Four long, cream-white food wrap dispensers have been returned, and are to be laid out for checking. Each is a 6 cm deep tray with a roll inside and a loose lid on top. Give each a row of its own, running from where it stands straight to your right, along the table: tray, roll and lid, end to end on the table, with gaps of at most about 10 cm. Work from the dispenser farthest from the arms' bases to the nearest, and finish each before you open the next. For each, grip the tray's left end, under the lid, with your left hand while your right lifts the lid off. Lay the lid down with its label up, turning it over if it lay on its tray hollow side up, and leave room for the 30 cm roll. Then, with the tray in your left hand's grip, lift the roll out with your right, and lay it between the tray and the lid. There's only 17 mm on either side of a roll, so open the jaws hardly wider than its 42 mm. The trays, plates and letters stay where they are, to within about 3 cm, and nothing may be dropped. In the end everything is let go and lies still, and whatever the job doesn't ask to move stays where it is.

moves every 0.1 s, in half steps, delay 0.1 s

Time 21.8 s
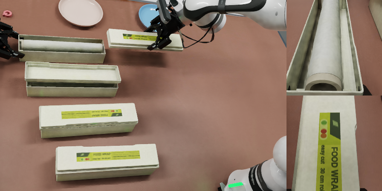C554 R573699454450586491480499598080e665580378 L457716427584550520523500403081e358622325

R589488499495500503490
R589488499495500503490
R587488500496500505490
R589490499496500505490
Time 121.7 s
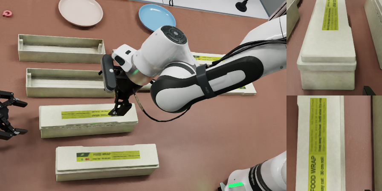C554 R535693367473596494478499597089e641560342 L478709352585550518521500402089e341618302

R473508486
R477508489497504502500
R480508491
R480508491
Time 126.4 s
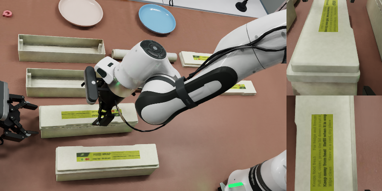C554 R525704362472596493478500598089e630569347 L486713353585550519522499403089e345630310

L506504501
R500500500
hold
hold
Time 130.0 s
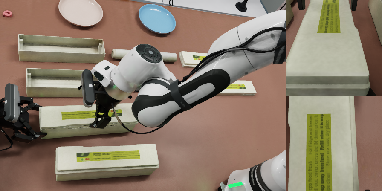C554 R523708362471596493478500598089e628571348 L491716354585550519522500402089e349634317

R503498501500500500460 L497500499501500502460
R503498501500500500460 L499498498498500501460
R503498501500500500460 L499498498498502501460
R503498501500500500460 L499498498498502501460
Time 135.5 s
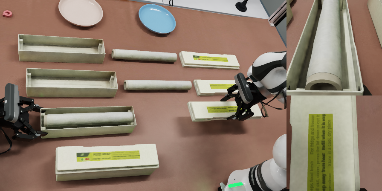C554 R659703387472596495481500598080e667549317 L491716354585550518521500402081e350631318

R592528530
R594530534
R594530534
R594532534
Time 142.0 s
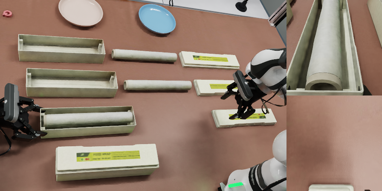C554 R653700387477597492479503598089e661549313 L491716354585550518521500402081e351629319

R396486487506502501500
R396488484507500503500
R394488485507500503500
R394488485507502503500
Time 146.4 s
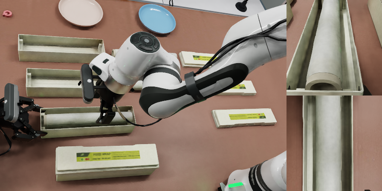C554 R527698362484599498478499598089e634567349 L491716354585550519521500402081e350630318

R489518502
R490516504
R491516501
R491514501
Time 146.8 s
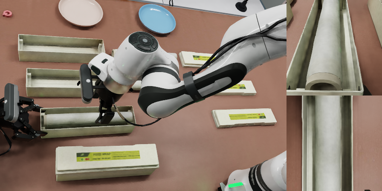C554 R527699362485599497478499598089e633568350 L491716354585550519521500402081e350630318

R490510499
R494506499
hold
hold
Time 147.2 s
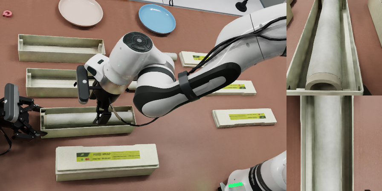C554 R525701362486599496478501598089e632570351 L491716354585550519521500402081e350630318

R504496502
R504496502
R504496502
R506496501
R506496501
R506496501
R506496501
R506496501
R506496501
R506496501
R506496501
R506496501
R504496500
R504498500
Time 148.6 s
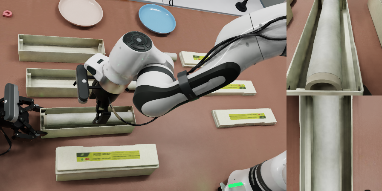C554 R525700362485599496478500598089e632570351 L491716354585550519521500402081e350630318

R503500498
R503500498
hold
hold
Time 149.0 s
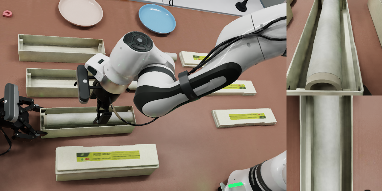C554 R526700362486599497478500598089e632569350 L491716354585550519521500402081e350630318

hold
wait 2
R496512498500500500460
R495524496500502500460
R494536494500502500460
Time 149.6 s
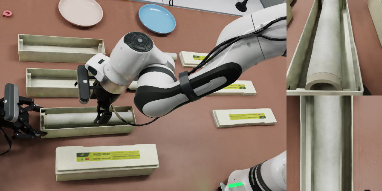C554 R526700362486599497478500598080e632569350 L491716354585550519521500402081e350630318

R491546494498504501475
R486542492498504501492
R480536491
R477528493
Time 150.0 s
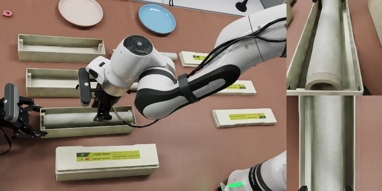C554 R528703362487599497478500597047e631570350 L491716354585550519521500402081e350630318

R475524494498504504500
R475522497499504506500
R476522496
R482518497
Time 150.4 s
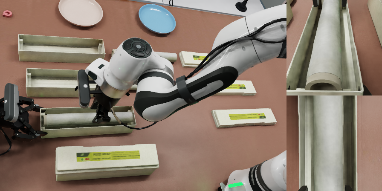C554 R526706361486599497479500598047e630571351 L491716354585550519521500402081e350630318

R486510500
R490504504
R493500504
R495500503
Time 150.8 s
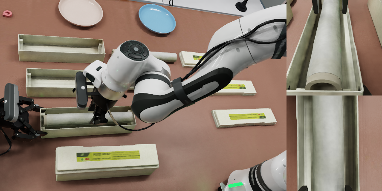C554 R525707361485599497479500598047e629573352 L491716354585550519521500402081e350630318

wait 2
R501504497
R502504499
R502504499
R500504500
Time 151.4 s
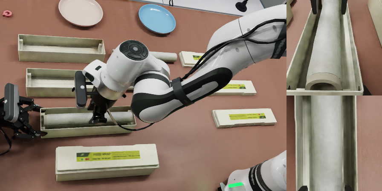C554 R525707361485599497479500598047e628573352 L491716354585550519521500402081e350630318

hold
R500502500
R499502498
R499502498
R500502500
R498508501
R498512501
R497514499
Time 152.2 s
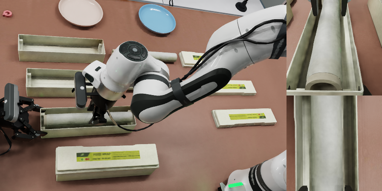C554 R525708361485599497479500598047e628573352 L491716354585550519521500402081e350630318

R496516498
R496516498
R497516499
R496516500
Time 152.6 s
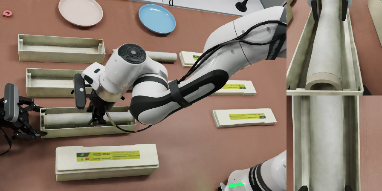C554 R525711361485599497479500598047e627575353 L491716354585550519521500402081e350630318

R496516500
R496512500
R497508499
hold
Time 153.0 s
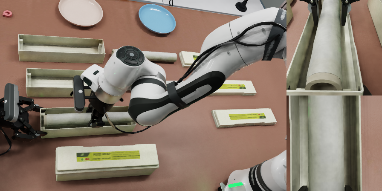C554 R524713361485599497479500598047e625576353 L491716354585550519521500402081e350630318

hold
hold
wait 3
R500498500500500500460
R500498500500500500460
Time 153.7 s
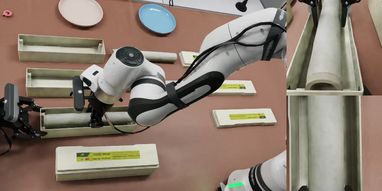C554 R524713361485599497479500598047e625576353 L491716354585550519521500402081e350630318

R500500500500500500460
R500500500500500500460
R502500499500500500460
R502500499500500500460
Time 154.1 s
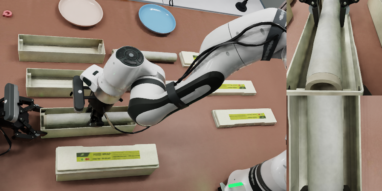C554 R524713361485599497479500598042e625576353 L491716354585550519521500402081e350630318

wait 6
R500484500
R500468500
R500442500
R500416500
R508392502
R520378502
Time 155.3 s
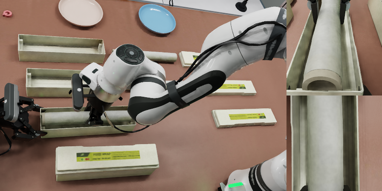C554 R522709361484599497479499598042e627575352 L491716354585550519521500402081e350630318

R552390508
R576408509
R606442512
R625468512499498494490
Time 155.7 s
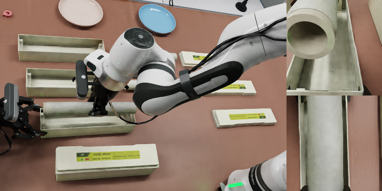C554 R526695363483599497480499598042e634567348 L491716354585550519522500402081e350630318

R629484511
R625488512
R621488512
R619486513
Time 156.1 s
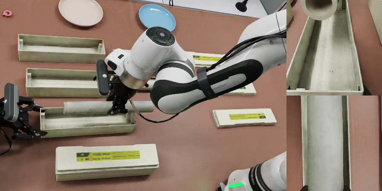C554 R540695366486599496481501598042e641561345 L491716354585550519522500402081e350630318

R619484513
R620484515
R618484516
R619486518
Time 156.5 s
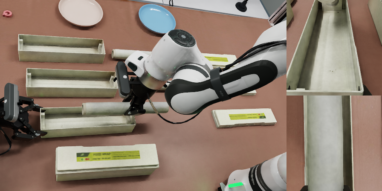C554 R554696368486599494480503598042e648556339 L491716354585550519522500402081e350630318

R618486519507498500490
R618488519507498500490
R619488521506500499490
R617488522506500499490
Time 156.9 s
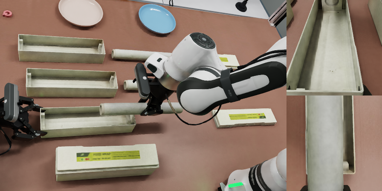C554 R569697370485599494480503598042e652553331 L491716354585550519522500402081e350630318

R615488523506500499490
R616488524507498500490
R616488524507498500490
R616488524506500499490
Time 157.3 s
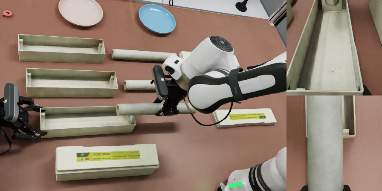C554 R584698373485599494480503598042e656551323 L491716354585550519522500402081e350630318

R615488523
R613488519
R607502516
R600516513
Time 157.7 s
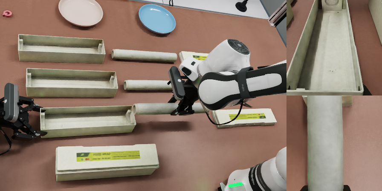C554 R601699377486599496481501598042e658550318 L491716354585550519522500402081e350630318

R576540509
R552556508
R528552504
R511558498
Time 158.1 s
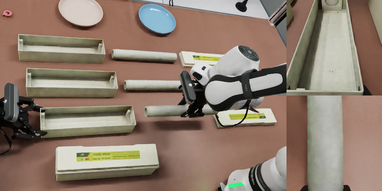C554 R610703379487599498481499598042e659550319 L491716354585550519521500402081e350630318

R503558498
R503556501
R501548502
R500540504
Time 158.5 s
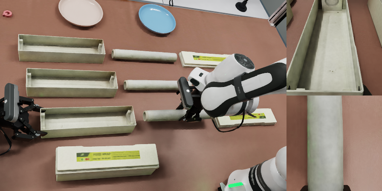C554 R611712378487599498482500598042e657552330 L491716354585550519521500402081e350630318

R500532507
R501526509
R502524511
R504524510
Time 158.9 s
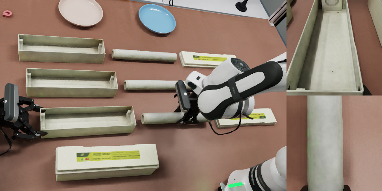C554 R610716378486599497482500598042e655553336 L491716354585550519521500402081e350630318

R503520508
R501514506
R501510506
R501506506
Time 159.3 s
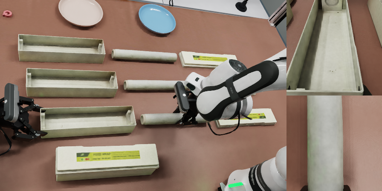C554 R610718378486599497482500598042e655554339 L491716354585550519521500402081e350630318

R503504505
R503504505
R503504505
R503504505
